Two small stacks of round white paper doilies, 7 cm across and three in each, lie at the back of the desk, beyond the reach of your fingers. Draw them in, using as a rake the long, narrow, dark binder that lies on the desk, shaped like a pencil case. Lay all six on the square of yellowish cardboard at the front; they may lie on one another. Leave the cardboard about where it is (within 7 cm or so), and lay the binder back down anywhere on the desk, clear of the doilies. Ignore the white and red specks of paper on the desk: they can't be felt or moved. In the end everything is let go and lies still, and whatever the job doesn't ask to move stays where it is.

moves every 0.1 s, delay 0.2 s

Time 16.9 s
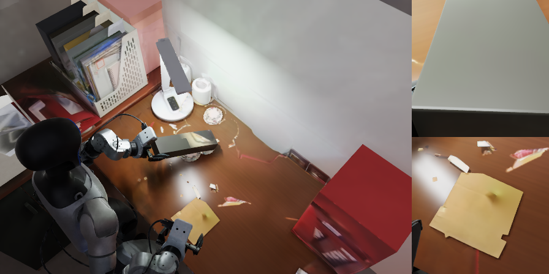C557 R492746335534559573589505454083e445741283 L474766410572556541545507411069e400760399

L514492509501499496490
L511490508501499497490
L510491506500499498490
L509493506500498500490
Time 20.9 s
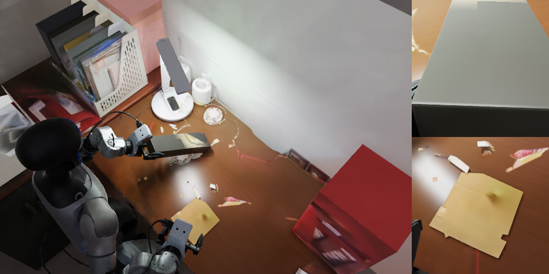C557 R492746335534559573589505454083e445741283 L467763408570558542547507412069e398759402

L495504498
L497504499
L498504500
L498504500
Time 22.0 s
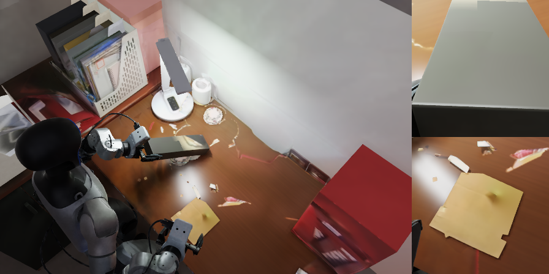C557 R492746335534559573589505454083e445741283 L466763406570558540546506411069e397759402

hold
hold
hold
hold
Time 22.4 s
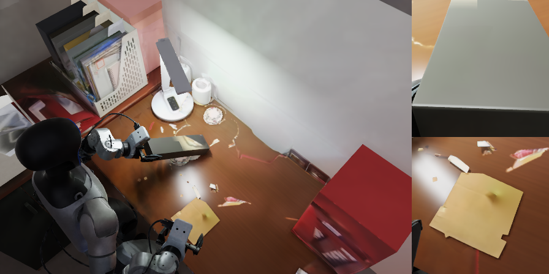C557 R492746335534559573589505454083e445741283 L466764406570559540546506411069e396760401

L499494500503500493490
L498489499506500487490
L500486501508500485490
L504482504508499486490
L514487515506496488490
L522493525504493491490
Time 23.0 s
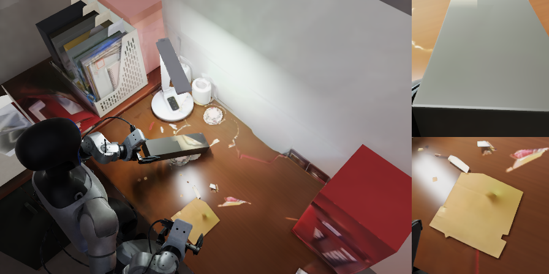C557 R492746335534559573589505454083e445741283 L464763406576549543546507412069e392762399

L524497530504490493490
L524497533504489493490
L526496532504490492490
L526495532504491492490
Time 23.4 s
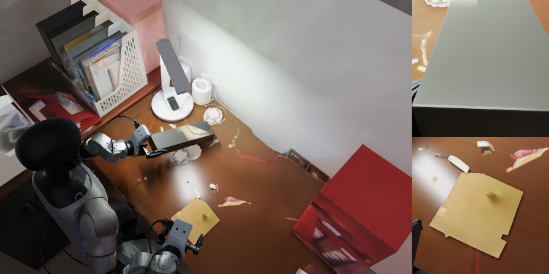C557 R492746335534559573589505454083e445741283 L471764415573543552555508417069e393761399

L526495534504490492490
L527495534504490493490
L526493533505490493490
L523492530505491493490
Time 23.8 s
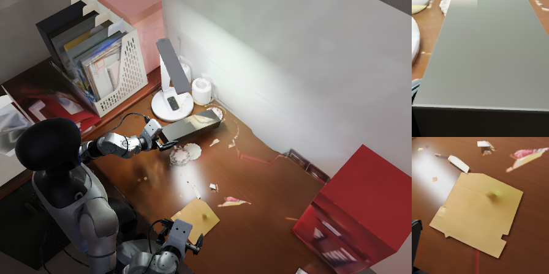C557 R492746335534559573589505454083e445741283 L480767427569539561564507424069e399760400

L520491525505493493490
L518489521505495493490
L512486513504497494490
L512486510501499497490
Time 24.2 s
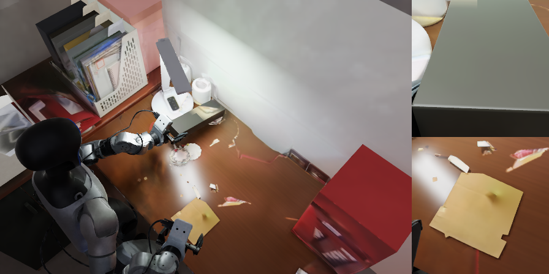C557 R492746335534559573589505454083e445741283 L485769435564537568571507430069e405758400

L513486508498500500490
L513486508497500501490
L511489507497500501490
L510489506497500500490
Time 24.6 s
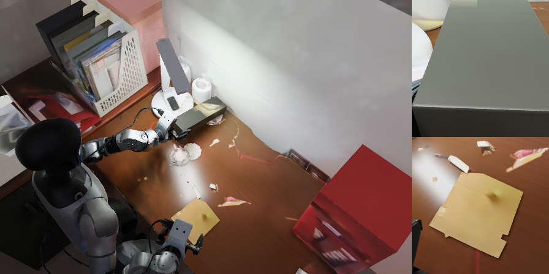C557 R492746335534559573589505454083e445741283 L488770439561541568572508431069e410755401

L511489506497501501490
L509491504498501501490
L508493503498501502490
L507494502498501502490
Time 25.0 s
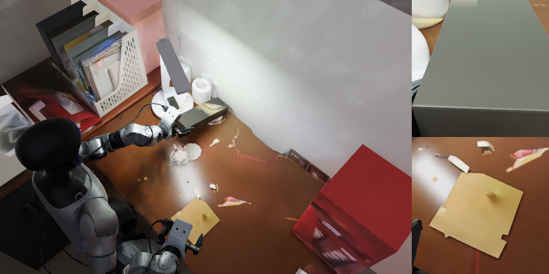C557 R492746335534559573589505454083e445741283 L490769441559546566572507431069e413752403

L505495501
L504496499
L503496499
L503495499
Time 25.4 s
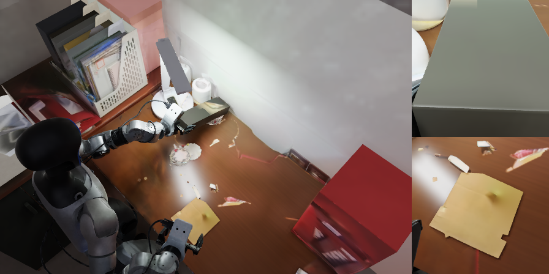C557 R492746335534559573589505454083e445741283 L491769442558549565572507431069e415750403

L503495498
L503496498
L503496498
L502496499
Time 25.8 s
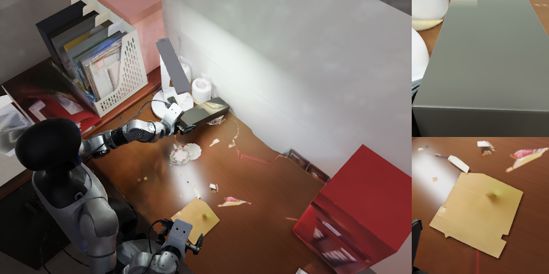C557 R492746335534559573589505454083e445741283 L491769442558549565572507431069e415750404

L502496499
L502497499
L502497499
L502497499
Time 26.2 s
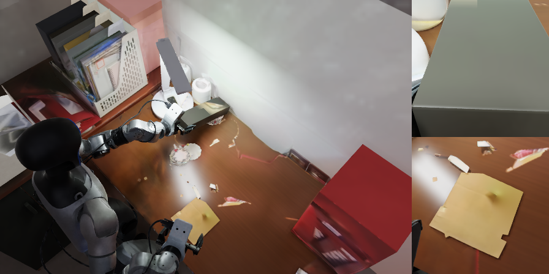C557 R492746335534559573589505454083e445741283 L492769442558549565572508431069e416750404

L501497500
L501497500
L501498500
L501498501
L500498501
hold
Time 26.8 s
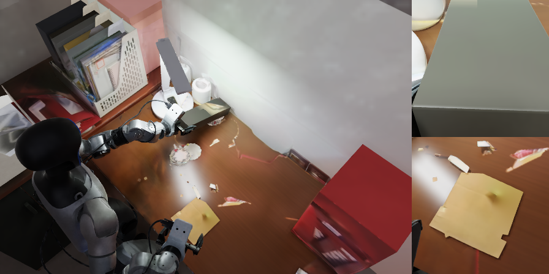C557 R492746335534559573589505454083e445741283 L492769441559549564571507430069e416750403

L500498501
L500498501
hold
hold
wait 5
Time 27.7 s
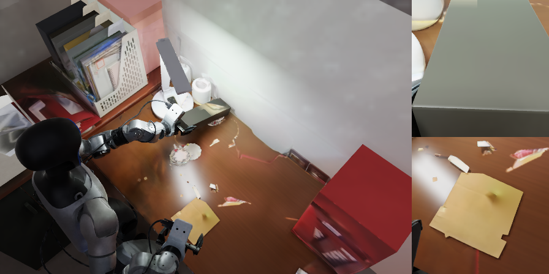C557 R492746335534559573589505454083e445741283 L492768441559549564571507430069e416750403

hold
hold
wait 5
L497498498499500501490
L493497494498500502490
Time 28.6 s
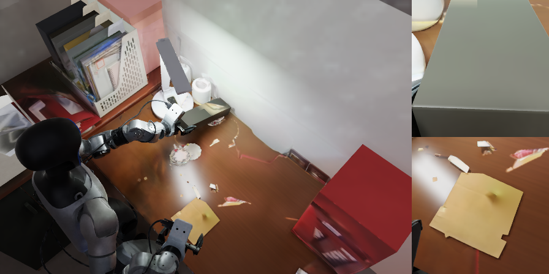C557 R492746335534559573589505454083e445741283 L492768441559549564571507430069e416750404

L491497491496500503490
L489498490496500503490
L492498494497500502490
L496497497499500500490
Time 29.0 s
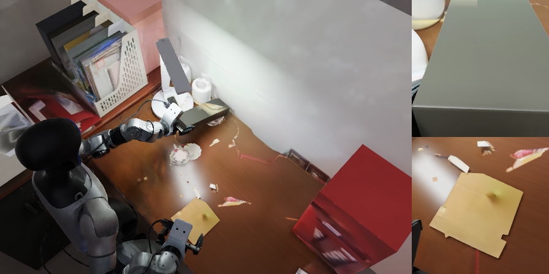C557 R492746335534559573589505454083e445741283 L490766439558551564571507430069e415750404

L501500502
L504502505
L505505507
L505505506
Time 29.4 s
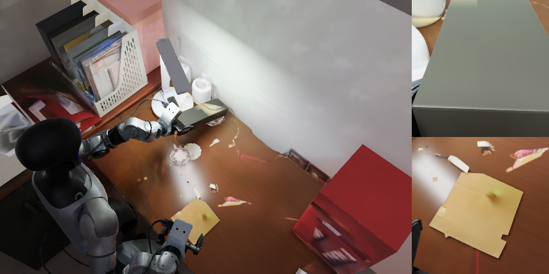C557 R492746335534559573589505454083e445741283 L490764439558551564571506430069e415750404

L506506505499500502490
L504505504
L503506503
L501507502498500502490
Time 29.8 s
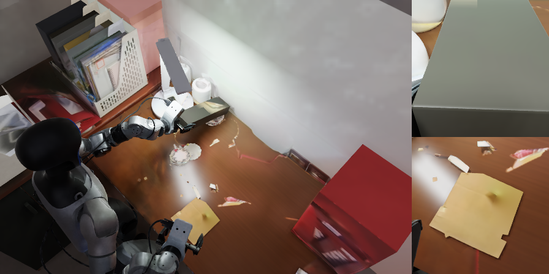C557 R492746335534559573589505454083e445741283 L492765441557552564571507430069e417749404

L501505501
L500504500
L500504499
L500503499
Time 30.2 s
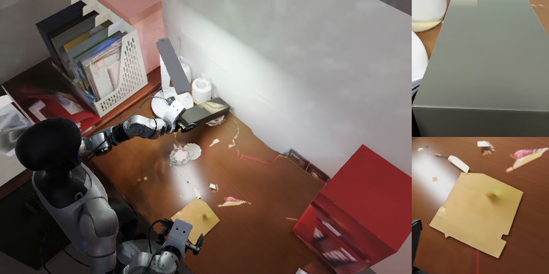C557 R492746335534559573589505454083e445741283 L492766441557553563571507430069e418748405

L500503499
L500503499
L500502500
hold
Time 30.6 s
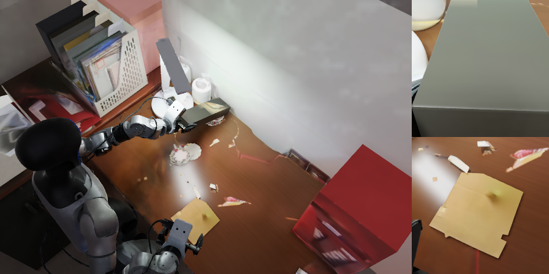C557 R492746335534559573589505454083e445741283 L492767441557553563571507430069e418748404

hold
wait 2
L500498500
L500494500
L500495500
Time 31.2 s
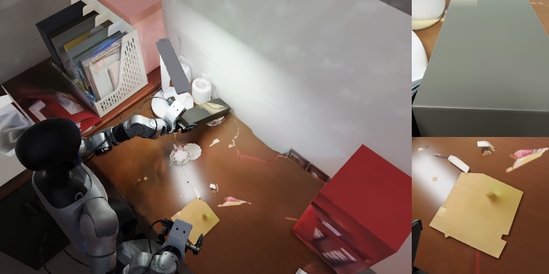C557 R492746335534559573589505454083e445741283 L492767441557553563571507430069e418747405

L500496500
L498497498
L496497497
L495498495
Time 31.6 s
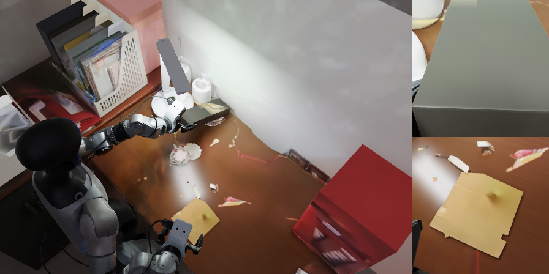C557 R492746335534559573589505454083e445741283 L492766441556554562571507430069e418747405

L494499495
L493500495
L493500495
L493500495
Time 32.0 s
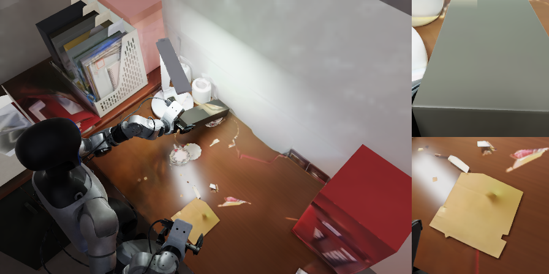C557 R492746335534559573589505454083e445741283 L491766439557554562571507430069e416749404

L494500495
L496499497
L498499499
hold
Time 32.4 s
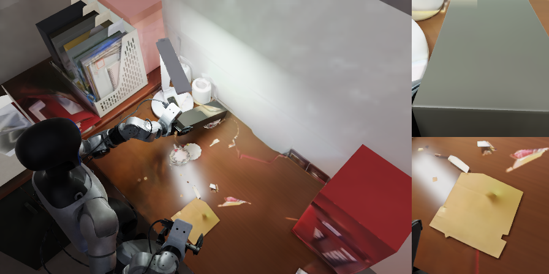C557 R492746335534559573589505454083e445741283 L489766437557554562571507430069e415750404

hold
hold
hold
hold
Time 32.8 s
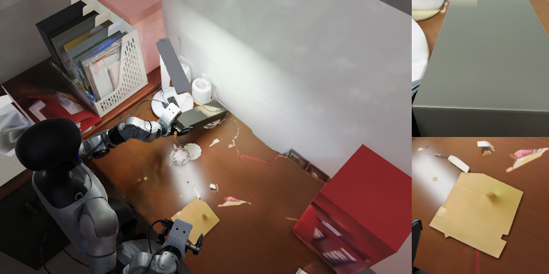C557 R492746335534559573589505454083e445741283 L489765437557554562571507430069e415751404

hold
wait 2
L500497501
L502494502
L505495504
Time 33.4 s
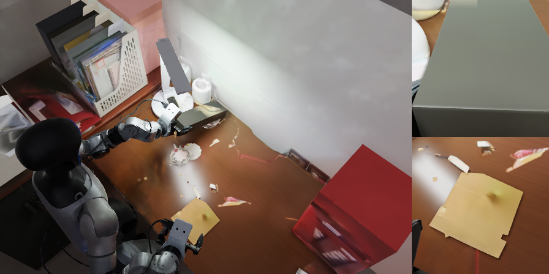C557 R492746335534559573589505454083e445741283 L489765437557554562571506430069e415751404

L508497506
L509500506
L509500506500500501490
L509499504
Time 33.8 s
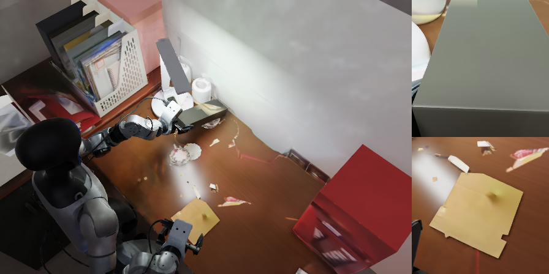C557 R492746335534559573589505454083e445741283 L490765439556554562571506430069e416749404

L506502503
L504505503500500501490
L503503502
L503501501
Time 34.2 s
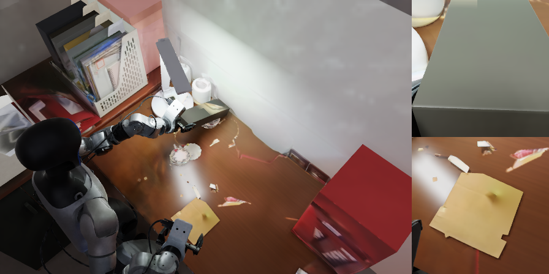C557 R492746335534559573589505454083e445741283 L492765440556555562571507430069e418747405

L502501499
L502500499
hold
hold
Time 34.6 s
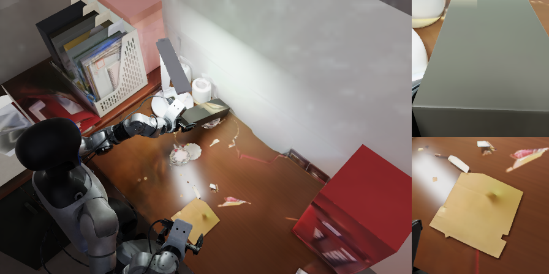C557 R492746335534559573589505454083e445741283 L492766441555555562572506430069e419747405

hold
hold
hold
hold
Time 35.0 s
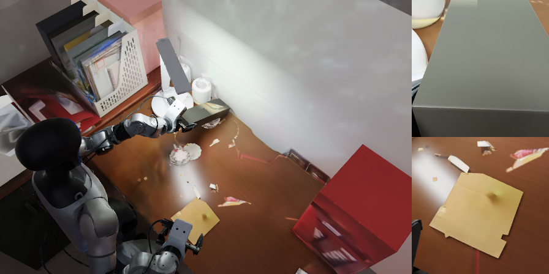C557 R492746335534559573589505454083e445741283 L493766441555555562571507430069e419747405

L494495495499501500507
L489490492498502501500
L478488490497505502500
L470489490497507502500
L463493490498507501500
L463496488499508500500
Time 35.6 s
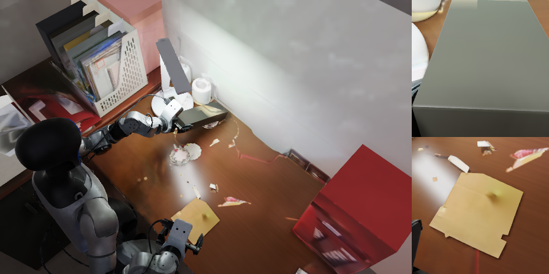C557 R492746335534559573589505454083e445741283 L486763438557558558567508426069e414749406

L463497488500509499500
L463497488500509499500
L476497492500505499500
L479497492499505499500
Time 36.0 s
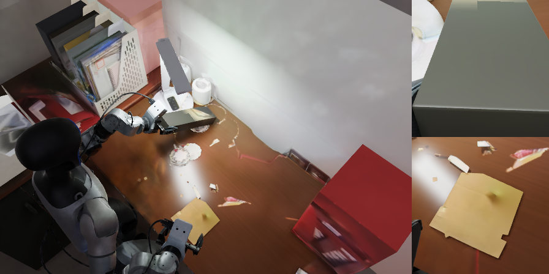C557 R492746335534559573589505454083e445741283 L473763434562559552560507420069e404753408

L478498494499504499500e474499506
L475500495499504500500e469498508
L484500495
L489500493498503499500
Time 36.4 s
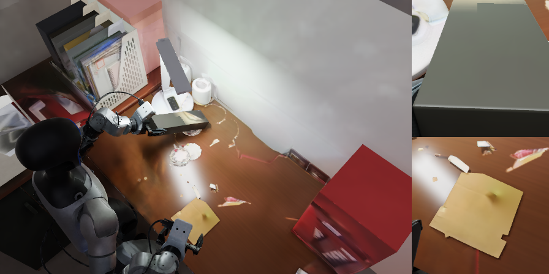C557 R492746335534559573589505454083e445741283 L466762432565559549556508417069e397754409

L488501495498502499500
L486501499499501500500
L488501499e482495504
L489501499499501500500e481494504
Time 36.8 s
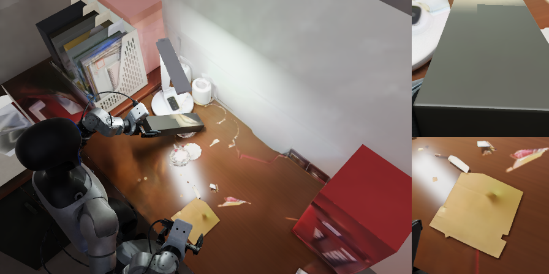C557 R492746335534559573589505454083e445741283 L462762430567558546553507415069e391753410

L489501498
L491501497498501499500
L491501498
L493502501
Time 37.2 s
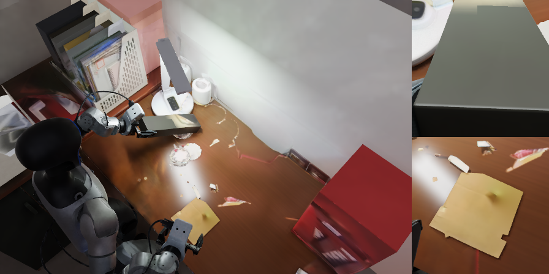C557 R492746335534559573589505454083e445741283 L459761429568558545550507414069e386752411

L495502502
L496502503
L495502503
L495502503
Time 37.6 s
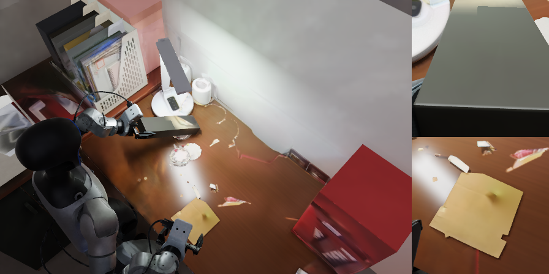C557 R492746335534559573589505454083e445741283 L458761428569558544550507413069e385752411

L496502503
L497502503
L497502502
L498502502
L498502501
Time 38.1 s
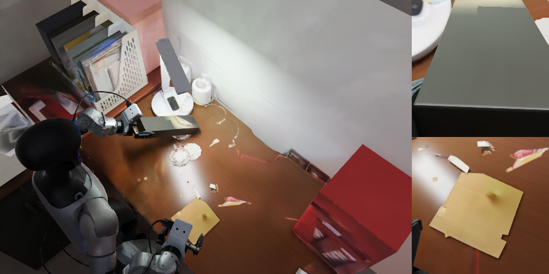C557 R492746335534559573589505454083e445741283 L457761429569558544550506414069e384752410

L499502500
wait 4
L498495499504501494490
L497489498507501487490
L497486498509501485490
L500482500508500486490
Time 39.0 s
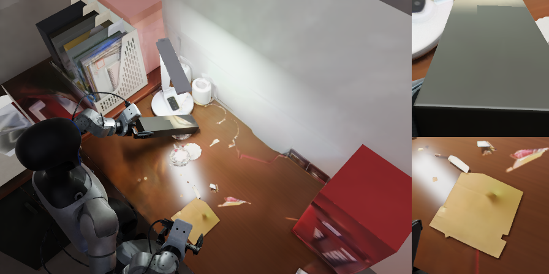C557 R492746335534559573589505454083e445741283 L455763428570555545551505414069e381753408

L489483500508497486490
L476490496507495488490
L467493494508494489490
L480485497508496489490
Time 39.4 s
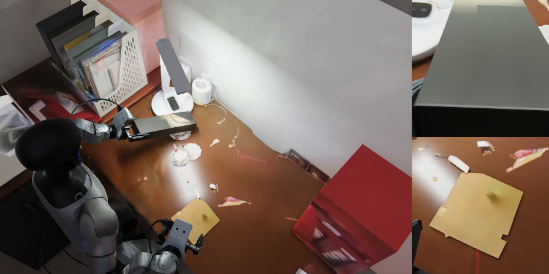C557 R492746335534559573589505454083e445741283 L451763428573547549553505416069e373755401

L480484499509495489490e469488474
L474488500509494489490e467483466
L466493498510492489490
L477489501510494490490
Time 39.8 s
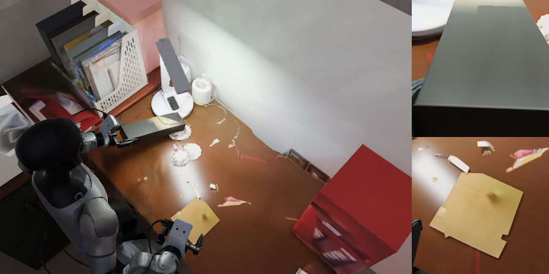C557 R492746335534559573589505454083e445741283 L438766424573540555559503419069e358753387

L479491501510495490490
L476497500509496490490e488486470
L478500498507497492490e491487475
L480503497507498492490
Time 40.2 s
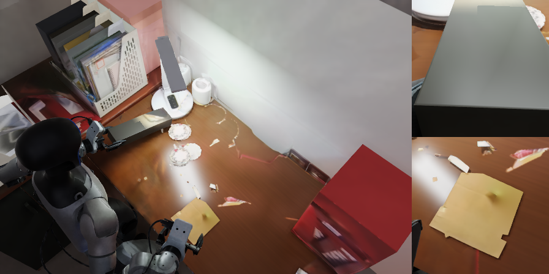C557 R492746335534559573589505454083e445741283 L426768425569531565568504427069e351748374

L478504497507497491490
L472511498507496492490
L480508497505498495490
L488504497505500495490
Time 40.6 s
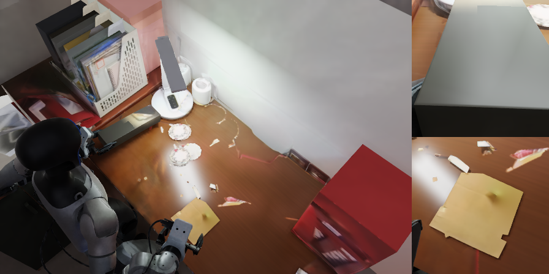C557 R492746335534559573589505454083e445741283 L417774426566524571572504431069e350746366

L493503497505501495490
L493515498504500496490
L495523497503501497490
L498518496
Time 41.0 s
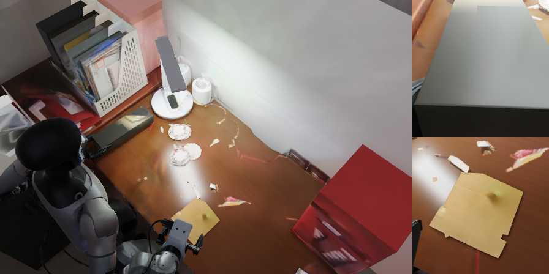C557 R492746335534559573589505454083e445741283 L412779426565519573574504433069e352748364

L499512494
L500508493
L501508493
L501508493497501501490
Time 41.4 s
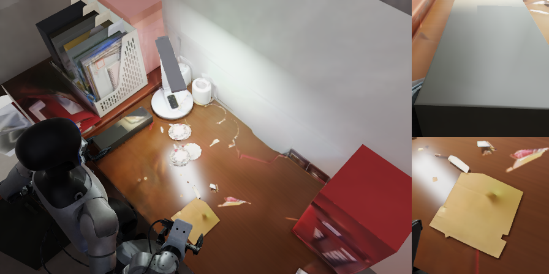C557 R492746335534559573589505454083e445741283 L412782427566514574574504433069e355752364

L501508493497501501490
L501507493497501501490
L500507493497502502490
L500506492497502502514
